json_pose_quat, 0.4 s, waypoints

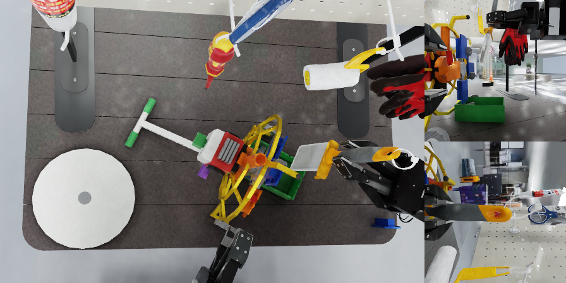R 499 -108 263, 46 89 4, 89 -46 0, 20. L 374 25 123, 89 -46 0, 0 0 -100, 54. Camera 446 212 856, 12 -19 -98, -1 -98 19
{"right": {"position": [0.499, -0.108, 0.263], "rotation": [0.376, -0.591, -0.359, -0.617], "gripper": 0.020}, "left": {"position": [0.374, 0.025, 0.123], "rotation": [0.370, -0.368, 0.604, -0.602], "gripper": 0.054}}

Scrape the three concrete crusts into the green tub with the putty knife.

{"right": {"position": [0.499, -0.107, 0.264], "rotation": [0.376, -0.591, -0.358, -0.616], "gripper": 0.000}, "left": {"position": [0.391, 0.015, 0.122], "rotation": [0.369, -0.368, 0.604, -0.603], "gripper": 0.049}}
